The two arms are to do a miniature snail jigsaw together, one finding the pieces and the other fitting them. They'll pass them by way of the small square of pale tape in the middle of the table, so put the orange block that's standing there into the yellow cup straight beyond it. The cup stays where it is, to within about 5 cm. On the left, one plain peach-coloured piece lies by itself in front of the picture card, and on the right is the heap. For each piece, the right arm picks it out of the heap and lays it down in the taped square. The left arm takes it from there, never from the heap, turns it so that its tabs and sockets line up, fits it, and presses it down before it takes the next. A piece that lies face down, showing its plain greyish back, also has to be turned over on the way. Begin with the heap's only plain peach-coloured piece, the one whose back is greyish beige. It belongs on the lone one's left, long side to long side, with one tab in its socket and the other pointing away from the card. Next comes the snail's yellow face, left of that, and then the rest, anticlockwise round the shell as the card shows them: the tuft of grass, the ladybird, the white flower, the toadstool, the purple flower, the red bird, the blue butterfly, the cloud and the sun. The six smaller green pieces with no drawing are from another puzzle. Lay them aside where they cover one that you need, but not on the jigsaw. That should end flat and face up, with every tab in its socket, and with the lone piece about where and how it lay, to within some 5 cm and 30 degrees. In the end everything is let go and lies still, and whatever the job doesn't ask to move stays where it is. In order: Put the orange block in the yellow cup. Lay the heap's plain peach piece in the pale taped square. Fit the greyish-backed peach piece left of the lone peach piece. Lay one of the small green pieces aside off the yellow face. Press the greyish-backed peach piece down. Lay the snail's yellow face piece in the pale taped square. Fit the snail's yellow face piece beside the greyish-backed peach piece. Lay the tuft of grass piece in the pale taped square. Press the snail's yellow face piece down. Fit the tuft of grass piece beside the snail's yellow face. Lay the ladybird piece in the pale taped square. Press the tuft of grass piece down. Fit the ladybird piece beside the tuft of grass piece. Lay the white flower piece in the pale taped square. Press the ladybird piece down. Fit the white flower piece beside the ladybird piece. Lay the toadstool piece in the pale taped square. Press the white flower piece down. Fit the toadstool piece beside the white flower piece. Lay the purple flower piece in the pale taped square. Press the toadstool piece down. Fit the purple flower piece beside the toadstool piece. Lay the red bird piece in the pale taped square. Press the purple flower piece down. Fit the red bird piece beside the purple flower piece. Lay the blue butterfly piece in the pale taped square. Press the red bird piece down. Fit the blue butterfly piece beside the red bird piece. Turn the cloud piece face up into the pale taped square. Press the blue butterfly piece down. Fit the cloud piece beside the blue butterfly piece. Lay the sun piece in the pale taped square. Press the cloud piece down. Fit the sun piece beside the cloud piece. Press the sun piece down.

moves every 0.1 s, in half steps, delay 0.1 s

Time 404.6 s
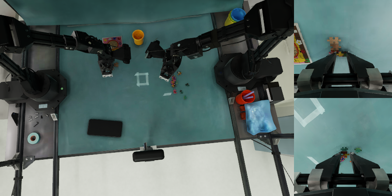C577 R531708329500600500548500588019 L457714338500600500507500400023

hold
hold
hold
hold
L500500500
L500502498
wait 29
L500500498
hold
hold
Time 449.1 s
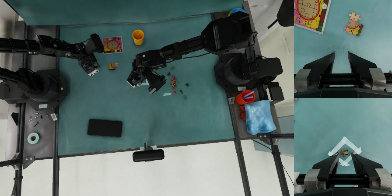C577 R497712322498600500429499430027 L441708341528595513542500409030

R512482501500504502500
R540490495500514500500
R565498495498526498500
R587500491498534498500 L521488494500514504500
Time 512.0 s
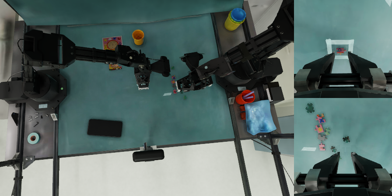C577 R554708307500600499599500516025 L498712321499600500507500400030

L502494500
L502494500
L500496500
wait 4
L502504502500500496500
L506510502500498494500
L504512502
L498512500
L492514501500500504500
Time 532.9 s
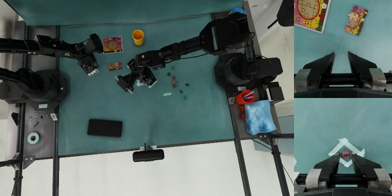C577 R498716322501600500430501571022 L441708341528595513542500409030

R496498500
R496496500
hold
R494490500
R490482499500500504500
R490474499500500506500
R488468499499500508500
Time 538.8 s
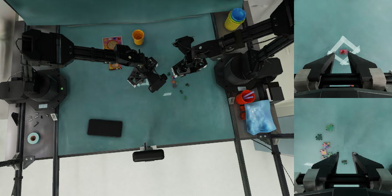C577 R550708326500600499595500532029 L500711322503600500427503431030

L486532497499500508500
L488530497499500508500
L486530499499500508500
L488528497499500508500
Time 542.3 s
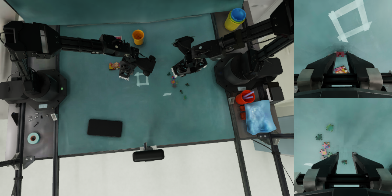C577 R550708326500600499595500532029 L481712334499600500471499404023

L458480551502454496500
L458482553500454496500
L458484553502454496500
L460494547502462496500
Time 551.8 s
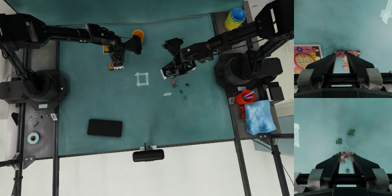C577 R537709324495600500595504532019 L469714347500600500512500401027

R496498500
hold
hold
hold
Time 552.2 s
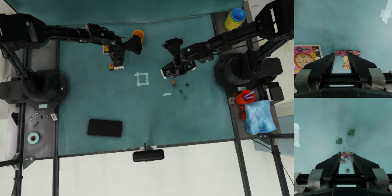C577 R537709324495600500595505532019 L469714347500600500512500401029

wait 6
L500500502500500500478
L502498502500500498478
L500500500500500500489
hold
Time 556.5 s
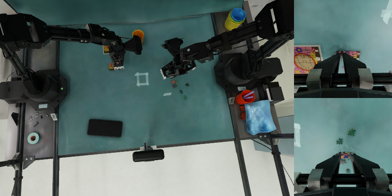C577 R537709324495600500595505532019 L469714347499600500512500401004

R478500498502464500500 L490472499505494488527
R462502497502444498500 L464474493507488485516
R452504496504430498500 L445478490508482479500
R446506496504422498500 L423476486508474473500
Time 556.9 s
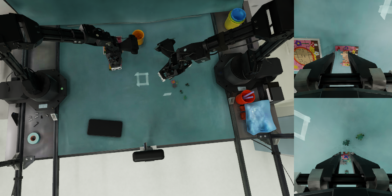C577 R531709324495600500579504561019 L464712345506600503517501402030

R444506496504418498500 L407480485508470471500
R442504496504416498500 L407480487508468471500
R442504494502416496500 L413484485508470473500
R440504493502416496500 L433488489506476478500
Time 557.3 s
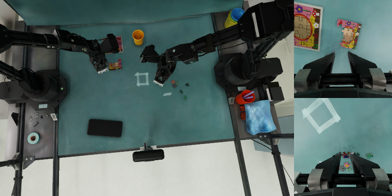C577 R523709323496600500543502590019 L450709342520598508533501405030

R438502493502416498500 L448492492505482482500
R438500493502416500500 L470496498503490490500
R438500491502416500500 L484500501500494496500
R440500491502416500500 L494500504
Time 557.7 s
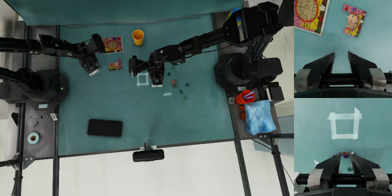C577 R511710323497600500482500598019 L442708340527595512541500409030

R440500491502418500500 L496500504
R449500490502430498500 L496500504
R457500491502440498500 L496500504
R463500489500458500500 L496500502
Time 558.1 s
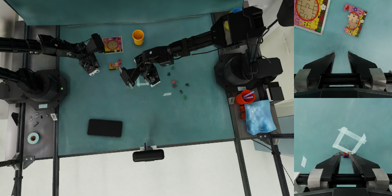C577 R503710323498600500443499582019 L442708341527595512542500409030

R467504487500470500500
R475506486498484502500
R485510489498492502500
R491508487
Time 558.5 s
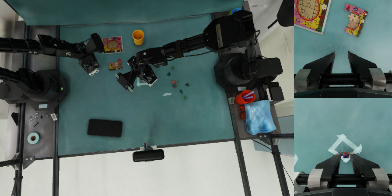C577 R498712323499600500430499572019 L442708341528595513542500409030

R495506490500498500500
R497504488
R499502488
R499502488498498500500
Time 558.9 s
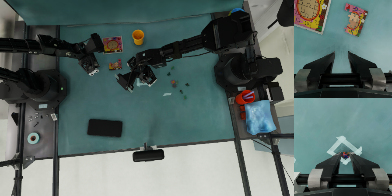C577 R498714323499600501430499571019 L442708341528595513542500409030

R501504488
R503506488498500498500
R501504486
R499500488
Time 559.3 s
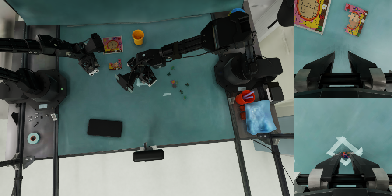C577 R498715323500600500430500571019 L442708341528595513542500409030

R499500490
R499496490
R499498488
R499498488
R499496488
R499496490
R499498492
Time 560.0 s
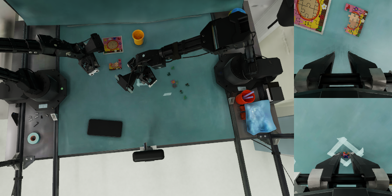C577 R498715322500600500430500571019 L442708341528595513542500409030

R498498494
hold
hold
hold
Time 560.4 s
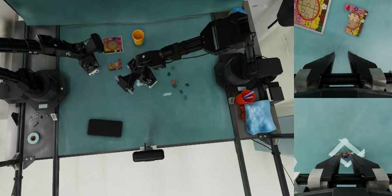C577 R498715322500600500430500571019 L442708341528595513542500409030

R498496502500500500514
R498498502500500500507
hold
hold
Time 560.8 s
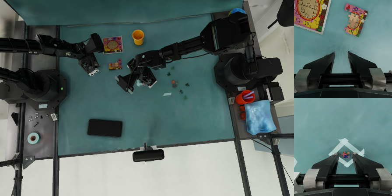C577 R498715322500600500430500571027 L442708341528595513542500409030

hold
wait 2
R498492500
R496484502500500504500
R494478500
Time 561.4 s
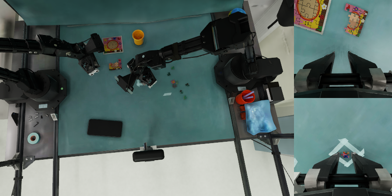C577 R498715322500600500430500571027 L442708341528595513542500409030

R490470499499500508500
R500466498499498508500
R510468497500496506500
R545480493502486502507 L520488496502514502500
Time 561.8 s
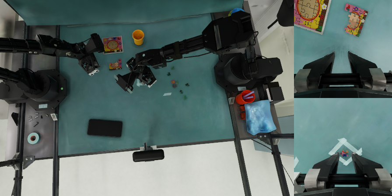C577 R497712321497600499430499571027 L442708341528595513542500409030

R577490490502478500507 L541476487504530506500
R608492482502468498500 L574472478505550512500
R624492479500464498500 L595478467505564516500
R636496480500460498500 L611484462505572518500
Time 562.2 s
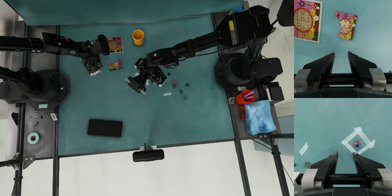C577 R510709320497600500420498561033 L449705339525596509524503403030

R640500481502458496500 L619486459505574518500
R642502481502458496500 L622490457504572520500
R644504481502456496500 L622492457505570518500
R634506484502458494500 L622498457503570518500
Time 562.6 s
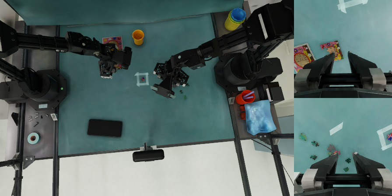C577 R533708317497600500408498539033 L468703332515599503478506403030

R621506487500462494500 L621500459503568518500
R595510491500470494500 L611502460501560516500
R575512494502476494500 L603502462501554514500
R548512500502488494500 L583508468499540510500
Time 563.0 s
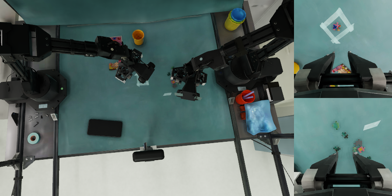C577 R550707314497600499402497518033 L487705326504600501441503419030

R530512500502492494500 L566510475500530504500
R520512504500496494500 L542524481500518502500
R518514503500498494500 L527532486500508498500
R516512503 L517518489
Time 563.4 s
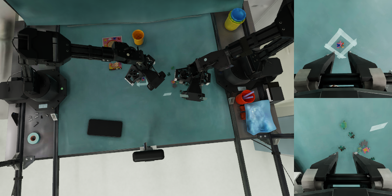C577 R552707314497600499401497514033 L496711323498600500429499429030

R516512503502498494500 L515502491
R514510505 L513490491
R510508503 L511492491
R506506500 L513488491
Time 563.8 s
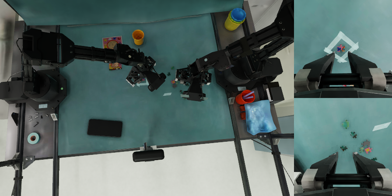C577 R554708314499600500401499514033 L497712323499600500429499429030

R506506500 L511488491
L509490491
L506492496
L504492498
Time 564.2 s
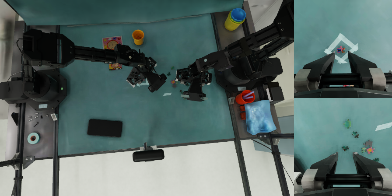C577 R555708314500600500401500514033 L498712322500600500428500430030

L504494500
L500494500
L500496500
hold
hold
hold
L502496502
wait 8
L504508502500502498500
L506514502
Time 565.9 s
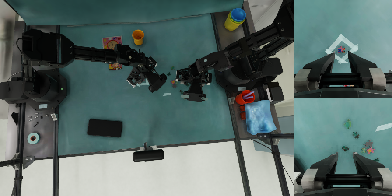C577 R555708314500600500401500513033 L498711322500600500428500430030

L502516500
L500518500
L496522500
L492522499
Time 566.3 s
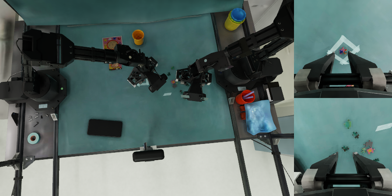C577 R555708314500600500401500513033 L499711322503600500428502431030

L492524499
L490526501500500506500
L486532499499500508500
L484532499499500510500
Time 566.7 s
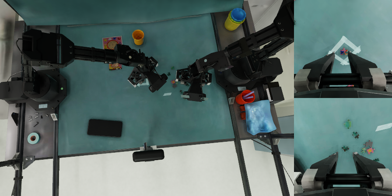C577 R555708314500600500401500513033 L500711322504600501428503431030

L486532499499500508500
L488530501499500508500
L488528499499500508500
L488526501499500508500
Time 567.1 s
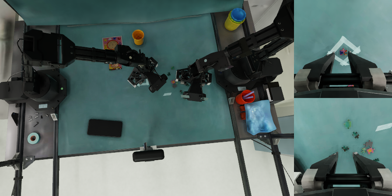C577 R555708314500600500401500513033 L500712322502600500428502431030

L490524499500500506500
L490524499
L492518499
L494512500
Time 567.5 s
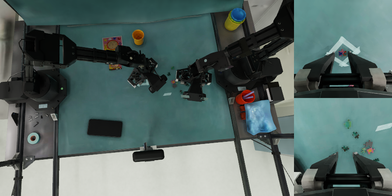C577 R555708314500600500401500513033 L499714322501600500427501431030

L494510500
L496506500
L496504500
hold
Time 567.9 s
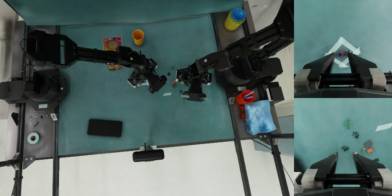C577 R555708314500600500401500513033 L499715322500600500427500431030

hold
L498502500500500500483
L496502500500500502483
L498502500500500500489
hold
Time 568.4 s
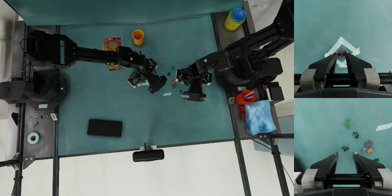C577 R555708314500600500401500513033 L499715322500600500427500431017

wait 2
L500494498500500500506
L504486500500500496500
L506478500
L508468501501500492500
L504462506501496492500
L497462510500494494500
L480464525500480494500
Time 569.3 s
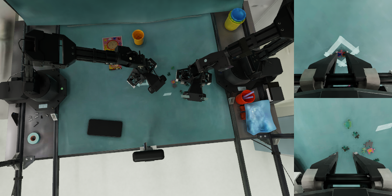C577 R555708314500600500401500513033 L498714322501600500427501431017

L461470537500466496500
L452474549500458496500
L450476552500454496500
L448480550498454496500
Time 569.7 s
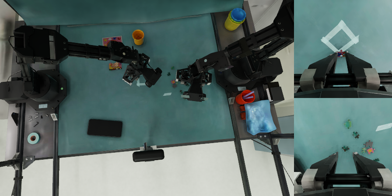C577 R555708314500600500401500513033 L490712327500600500442500419018

L446480550500454496500
L448482548500454498500
L450482546500454498500
L450484544500454498500
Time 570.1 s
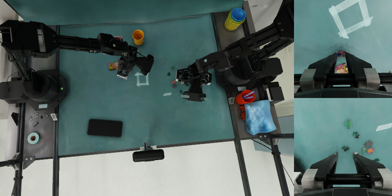C577 R555708314500600500401500513033 L480712335499600500466500406018

L448484546500454496500
L450488546500454496500
L450490544500454496500
L455498541500464498500
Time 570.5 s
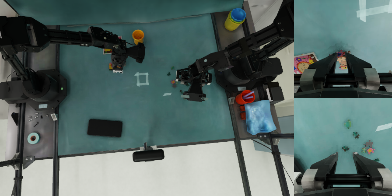C577 R555708314500600500401500513033 L471712342499600500493500400018

L463500535500472498500
L478508522500484498500
L493510512502490496500
L502502506502494496500
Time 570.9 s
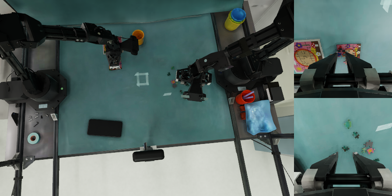C577 R555708314500600500401500513033 L465714347499600499507499400018

hold
hold
L502498504
L498498502
L500498504
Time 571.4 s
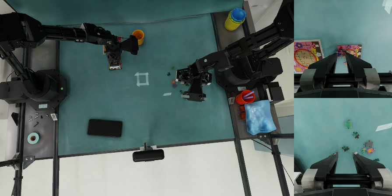C577 R555708314500600500401500513033 L465714347500600500508500400018

L500498502
L500498502
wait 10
R480500498
R458502497 L500500498
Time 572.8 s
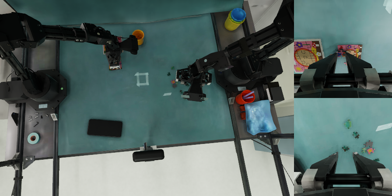C577 R555709314500600500401500513033 L465714348500600500509500400018

R434502495
R420502496
R428504497
R442506498
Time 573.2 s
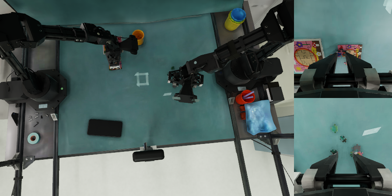C577 R545709313501600500401501513033 L465714348500600500509500400018

R464508499
R476508502
R486506503
R488500503
